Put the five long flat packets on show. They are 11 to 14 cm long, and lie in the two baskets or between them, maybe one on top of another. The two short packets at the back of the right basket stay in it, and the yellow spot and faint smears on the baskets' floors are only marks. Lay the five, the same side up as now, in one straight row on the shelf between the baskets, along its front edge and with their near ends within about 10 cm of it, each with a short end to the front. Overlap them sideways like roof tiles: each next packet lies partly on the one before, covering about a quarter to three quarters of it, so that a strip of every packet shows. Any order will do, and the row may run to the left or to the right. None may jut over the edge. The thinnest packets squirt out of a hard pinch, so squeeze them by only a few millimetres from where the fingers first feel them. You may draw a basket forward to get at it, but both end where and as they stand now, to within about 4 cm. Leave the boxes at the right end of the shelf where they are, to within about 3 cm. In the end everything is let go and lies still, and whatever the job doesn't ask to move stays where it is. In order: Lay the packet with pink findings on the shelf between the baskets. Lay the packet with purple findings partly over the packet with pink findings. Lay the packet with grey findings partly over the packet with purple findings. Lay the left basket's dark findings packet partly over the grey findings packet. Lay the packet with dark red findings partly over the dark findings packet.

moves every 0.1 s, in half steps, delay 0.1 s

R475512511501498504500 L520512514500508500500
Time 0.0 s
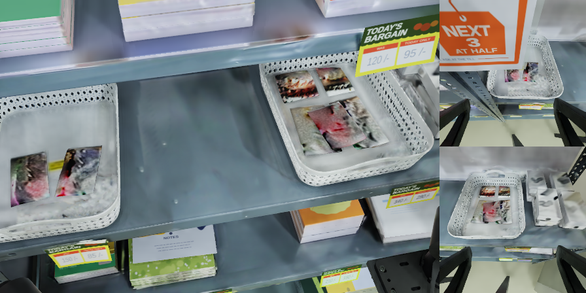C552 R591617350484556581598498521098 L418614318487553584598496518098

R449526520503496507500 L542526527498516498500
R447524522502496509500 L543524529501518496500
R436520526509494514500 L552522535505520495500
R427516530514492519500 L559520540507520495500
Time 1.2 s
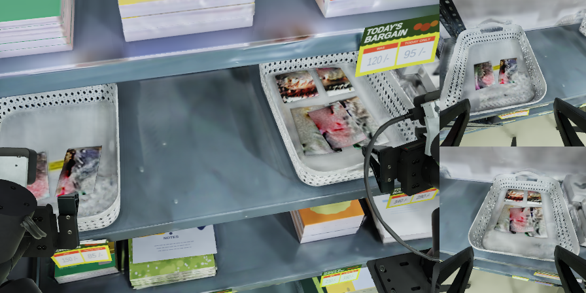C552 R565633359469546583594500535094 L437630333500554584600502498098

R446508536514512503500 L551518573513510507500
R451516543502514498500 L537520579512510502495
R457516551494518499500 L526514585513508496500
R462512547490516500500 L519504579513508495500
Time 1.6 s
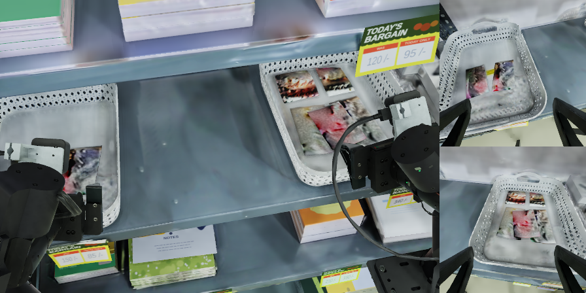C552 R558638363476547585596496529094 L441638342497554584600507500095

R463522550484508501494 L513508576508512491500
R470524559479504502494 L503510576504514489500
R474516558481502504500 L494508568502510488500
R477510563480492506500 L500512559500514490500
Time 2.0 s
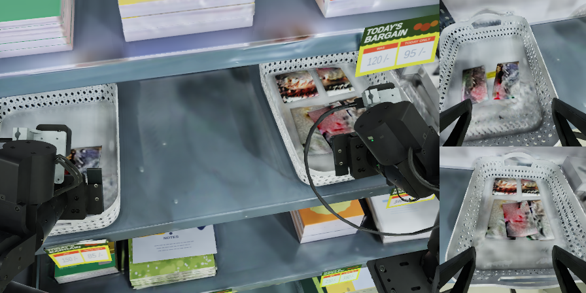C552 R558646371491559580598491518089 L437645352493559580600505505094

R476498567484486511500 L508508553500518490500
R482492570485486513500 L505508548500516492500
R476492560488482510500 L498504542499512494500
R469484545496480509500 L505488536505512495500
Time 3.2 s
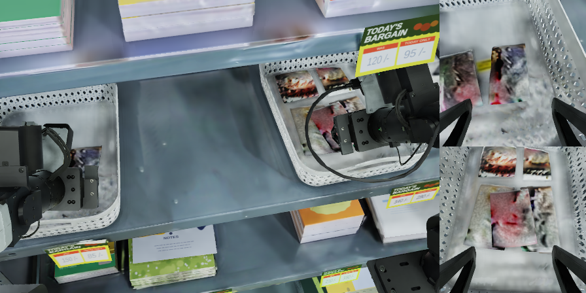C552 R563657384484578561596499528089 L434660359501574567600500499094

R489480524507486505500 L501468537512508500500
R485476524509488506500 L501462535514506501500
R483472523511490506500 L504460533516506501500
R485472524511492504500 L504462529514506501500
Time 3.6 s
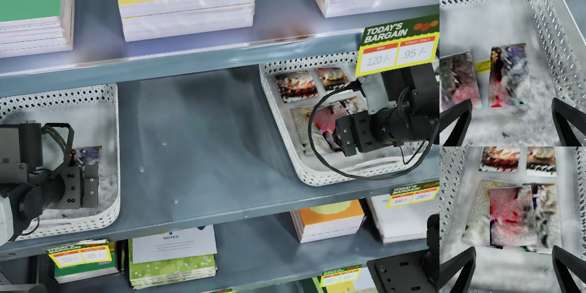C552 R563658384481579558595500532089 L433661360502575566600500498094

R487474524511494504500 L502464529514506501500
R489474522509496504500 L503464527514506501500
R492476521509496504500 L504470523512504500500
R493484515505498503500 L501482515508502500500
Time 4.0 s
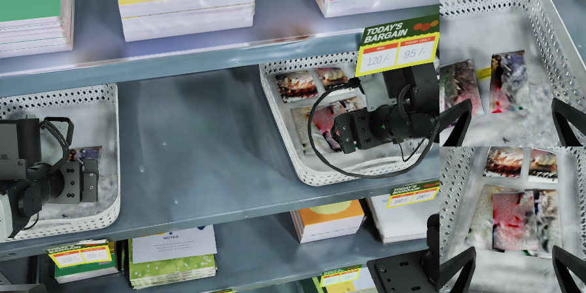C552 R562656386479577560594500534089 L434658362502573569600500496094

R497494505 L501492506
L500496502
hold
hold
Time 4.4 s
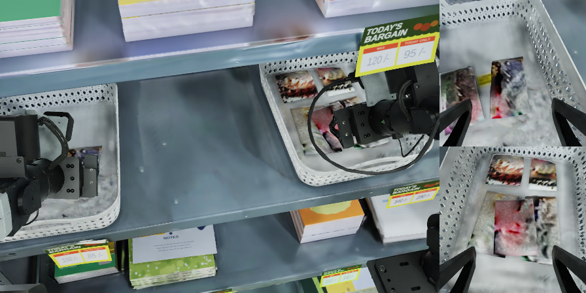C552 R561655387477576561594500535089 L434656363503571571600500495094

R496520522502500500493 L500518520508496500500
R490538541504500501493 L498534538516494499500
R489538543506498501500 L499538536516494499500
R492534529504498501500 L498546518508492500500
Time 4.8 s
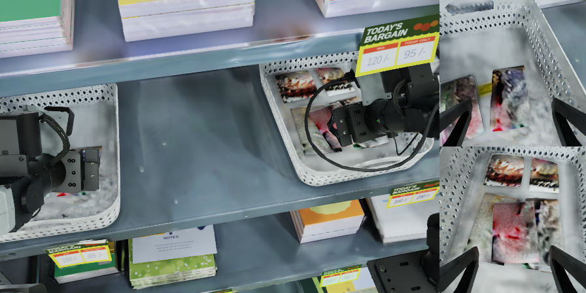C552 R561659390478577560594500535082 L434658368503568573600501495094

R494522519505500503500 L496536509504492499500
R496532507500500500500 L499534506502494498500
R500540500 L499546496494494499500
R503540495494500499500 L498546487492494498500
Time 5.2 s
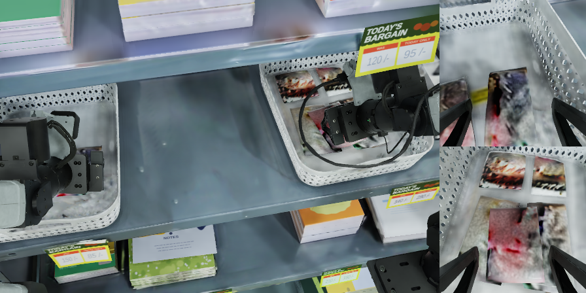C552 R559663394477576561594500535082 L434663371503566575600500495094

R504540491492500498500 L499546485492494498500
R505542487490500498500 L500546482490494498500
R505540485490500498500 L498546479490494500500
R506538483491500496500 L499546475488494500500
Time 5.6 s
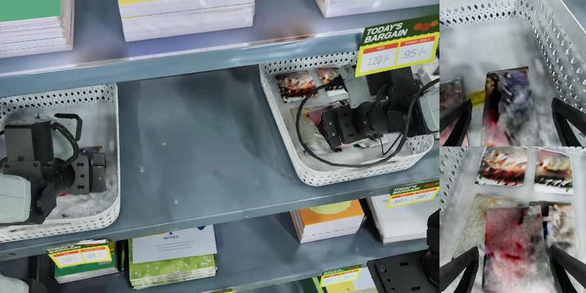C552 R559667396477577559593501535082 L434666373503567574600500495094

R507530483493500496500 L499540475490494500500
R508530481493500496500 L500540471488494500500
R509532477491500496500 L498540467486494499500
R509536473489500496500 L499544463484494499500
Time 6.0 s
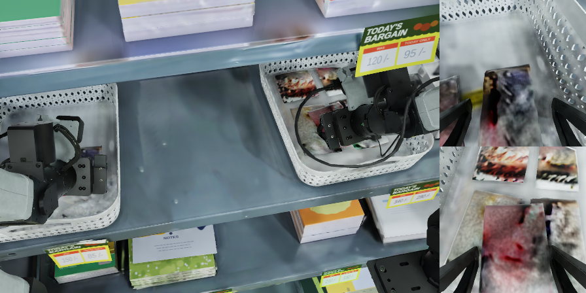C552 R559668396477578558593501536082 L434668373503568574600500495094

R511532474489502496500 L499542465484494499500
R509528475491502496500 L499540465486494499500
R509524477491502496500 L498536467486494499500
R509524477491502496500 L498534467488494500500
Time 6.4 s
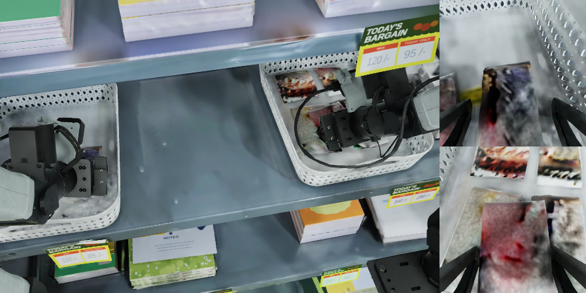C552 R559670396477579557593501536082 L434669373503569573600500495094

R509524477493502496500 L498534467488494500500
R509524477493502496500 L498534467488494500500
R509522477493502496500 L499528473490494500500
R508522479492500498500 L500522480490496500500
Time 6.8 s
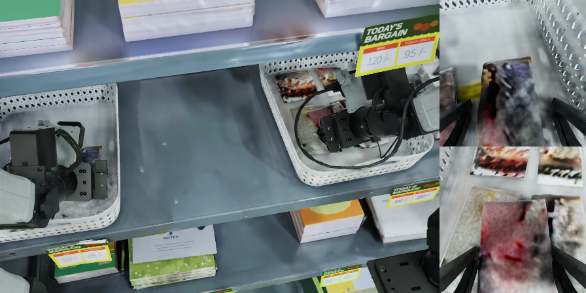C552 R559670395477579558593501536082 L433671371502569572600500496094

R508520479490500498500 L500522480490496500500
R508520479490500498500 L500522480488498500500
R508520479491500496500 L500522480488498500500
R508520479491502496500 L500522480488500500500
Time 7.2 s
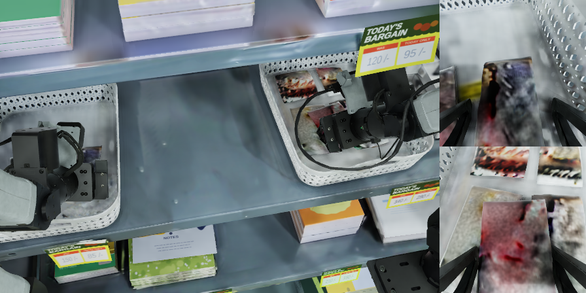C552 R559670395477578558593501536082 L433671371501569573600500498094

R508520479489500496500 L500522480488500500500
R506516483490500498500 L500520482490500500500
R506516483491500496500 L499518484490500500500
R507516483491500496500 L499518484490500500500
R507516483491500496500 L499518484492500500500
R506514483491500496500 L499518484492500500500
R505514485491500496500 L499516484492500500500
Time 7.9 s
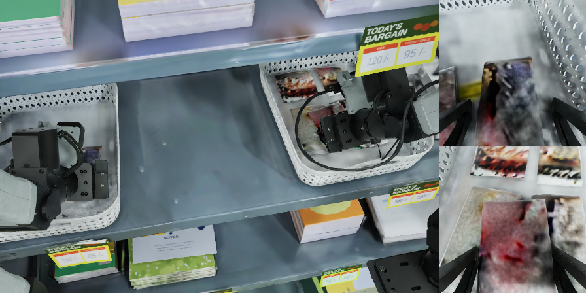C552 R559670395477578559594501535082 L433671371501569573600500498094

R505514485491500496500 L499516484490500500500
R505514485493500496500 L499516484490500500500
R505514485493498496500 L499516484490500500500
R505514485493498496500 L499518484490500500500
R505514485493498496500 L499516484490500500500
R505514485493500496500 L499516484492500500500
R505514485493500496500 L499518484490500500500
R505514485493500496482 L499516484490500500470
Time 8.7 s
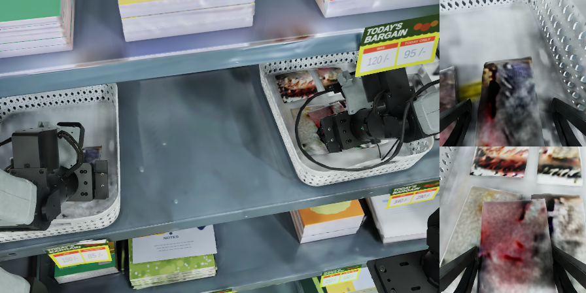C552 R559670395477578558594501535082 L433671371501569573600500498094

R505514485493498496482 L499516484492500500470
R509512487493500495491 L501516484490500500485
R511512488493500495500 L501516484492502500500
R511512488493500495500 L501516484492502500500
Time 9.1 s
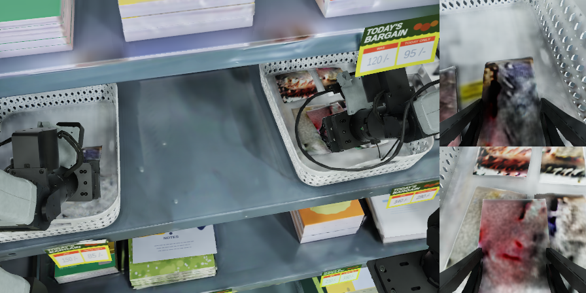C552 R558670395476578558593503536069 L433671371501569573600500499067

R511512488493500495500 L501514484492502500500
R507498495499502496506 L501514484492502500500
R505484503504502499500 L501514484492502500500
R505456503508502500500 L502500492498502500500
R505428503512502500500 L502484502506502499500
R504430511514502501500 L502472502510502500500
R496436528520502502500 L502464502513502498500
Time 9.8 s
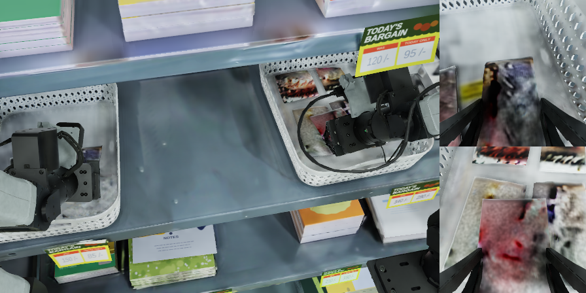C552 R560670390478582553593503536069 L433671371501569573600500499067

R489438547527502506500 L501458506516502499500
R487438553529502506500 L503452517520502500500
R487436555531502506500 L503446525522502500500
R487436555531502506500 L502440529527502499500
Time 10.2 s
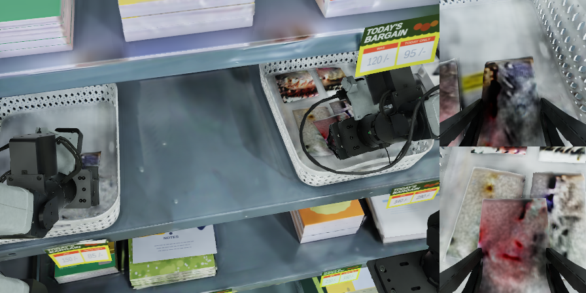C552 R561670388479583551594502535069 L433671367501570572600500499067

R485438554529500508500 L500434533529502500500
R483442554529500508500 L501430535531502500500
R482446549527500509500 L502430539531502500500
R483454544523500509500 L502430543531502500500
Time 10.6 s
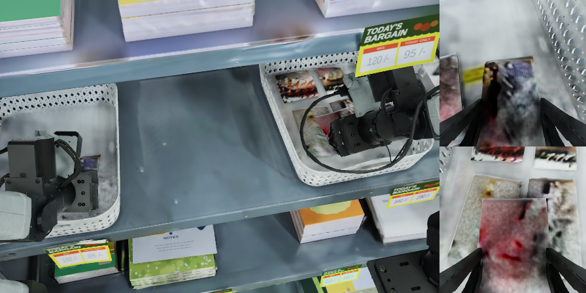C552 R561667390480582554594501534069 L433671365501571571600500499067

R487464534519500506500 L501430547533502500500
R491476525513500505500 L500430549533502500500
R495486515509500504500 L502430549533502500500
R496492509 L502430549533502500500
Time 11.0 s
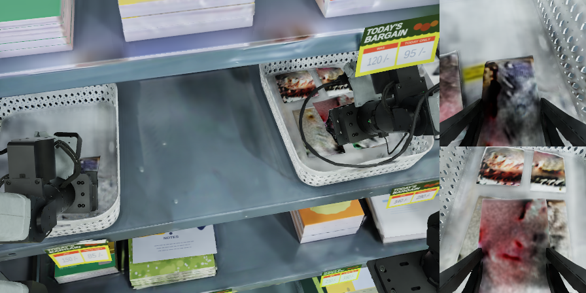C552 R560663394478577560594500534069 L433671365501571570600500499067

R497496504 L500432549533502500500
L498436549531500500500
L501444545529502500500
R500504498 L502450543524502501500
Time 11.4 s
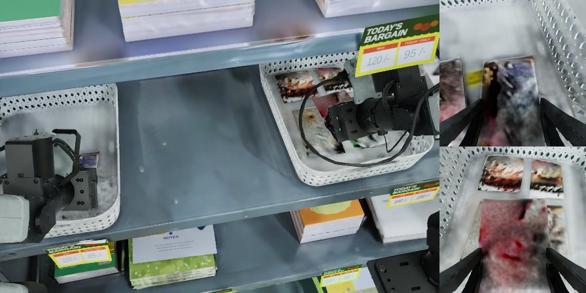C552 R559662395477575562594500534069 L433668366501569573600500499067

R501504496 L500454539522502500500
R499504496 L502462531518502500500
R499504496 L502474521512502500500
R501504496 L502486511506502499500
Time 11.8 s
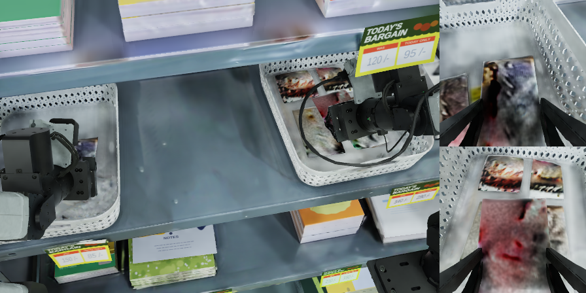C552 R559662395477575562594500534069 L433664370501563578600500499067

R501504496 L501494504
R499504496
R499504496
R500504498
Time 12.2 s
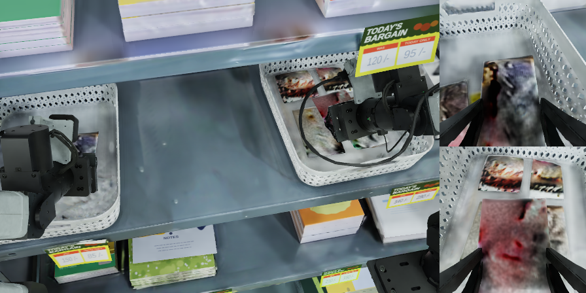C552 R559662395477575562594500534069 L434662371502561580600500498067

R500504498
R500504498
R500504498
R500504498
hold
R500504498
hold
R497488504508512500500
R492474509520522502500
R486448509527534506500
R489430512533544507500
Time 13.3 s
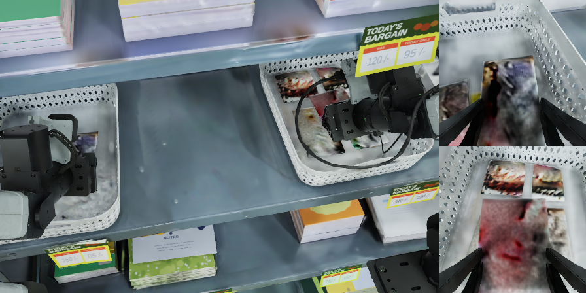C552 R557660395478572566595499532069 L434662371502561580600500498067

R489414506531552508500
R487408495527560509500
R482416480527558509500
R482426468529556508500
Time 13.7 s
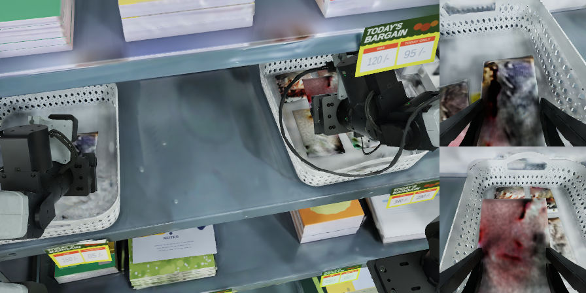C552 R549649393486561578598500517069 L434662371502561580600500498067

R494448460525552505500
R494458460524544503500
R485458464524538505500
R476466465520530502500
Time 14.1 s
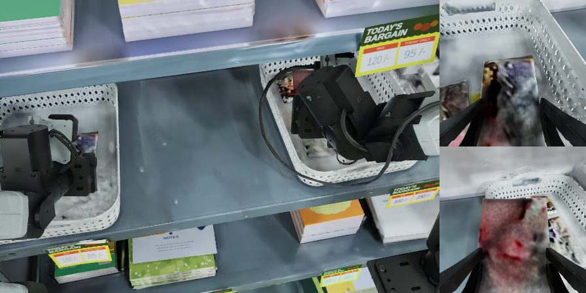C552 R541641386495551586600504504069 L434662371502561580600500498067

R468476467513518496500
R462482468505508493500
R463486472502502490500
R454496474495496487500
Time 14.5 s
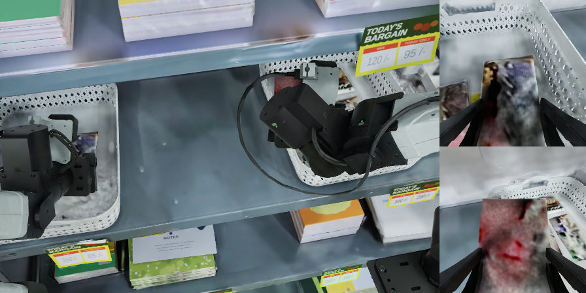C552 R531638379494547588600507503069 L434662371502561580600500498067

R448506475487492481500
R444514474484488480500
R438526473479486482500
R438536473477486481500
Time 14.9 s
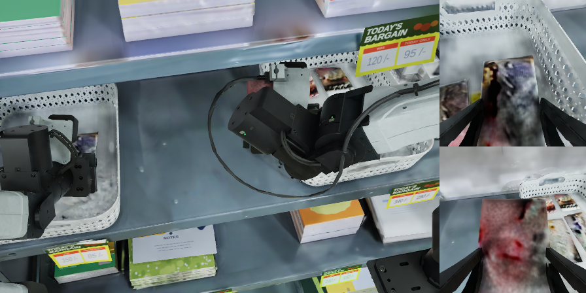C552 R520637376490552585599505509069 L434662371502561579600500498067

R432542472473486482500
R457534479481490484500
R457536479482494486500
R453542480482496486500
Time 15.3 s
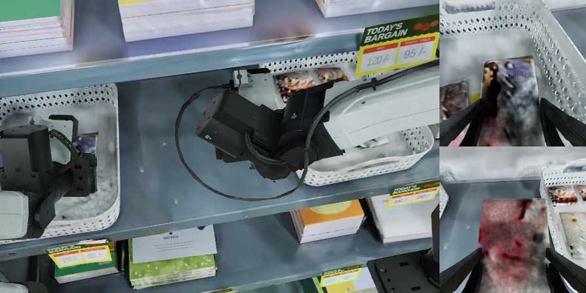C552 R508641373485561578599503517069 L434662371502561579600500498067

R435550479480494486500
R455542481482496488500
R459544482484498489500
R453548482486502487500
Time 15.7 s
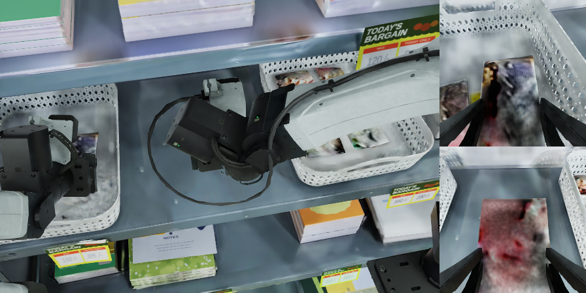C552 R498646371483567572598502520069 L434662371502561579600500498067

R438556483486502487500
R460550484488502487500
R468552485489504485500
R464552487491504486500
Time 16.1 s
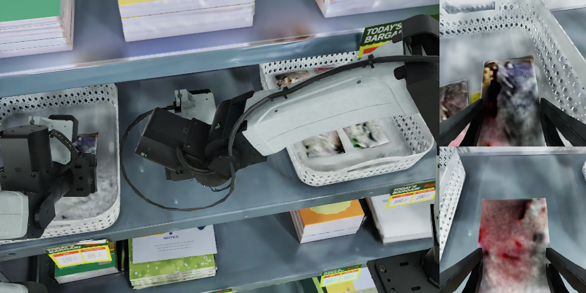C552 R488652369483571568598503521069 L434662371502561579600500498067

R452558486490504488500
R462566484491504486500
R476564485493506486500
R482556488495506487500
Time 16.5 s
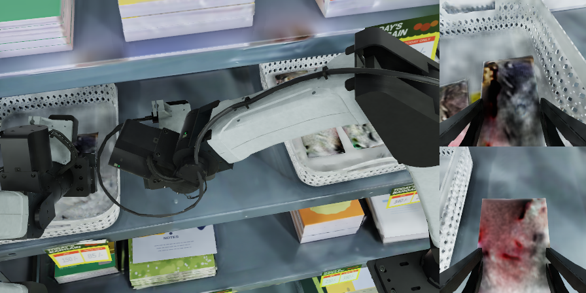C552 R478659368484574565598504520069 L434662371502561579600500498067

R492544490495506487500
R504542493495504487500
R513542495495504487500
R518544493495504485500
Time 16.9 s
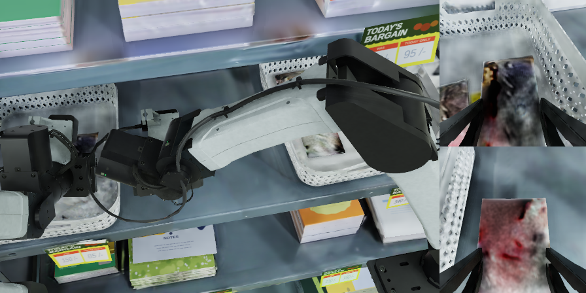C552 R474663367484575564598504519069 L434662371502561579600500498067

R519546496495504485500
R517546497497504485500
R517542497496504487500
R516542499496504489500
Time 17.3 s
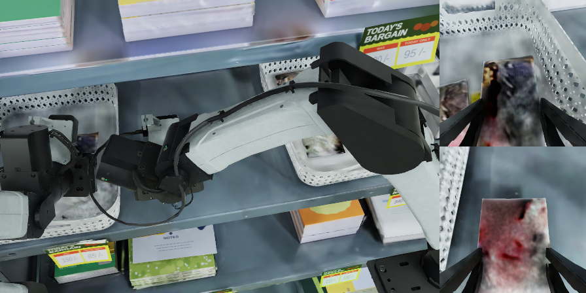C552 R475667367486577562598503519069 L434662371502561579600500498066

R515540499496504489500
R515536499498504489500
R516534499498504489500
R516530499500504490500
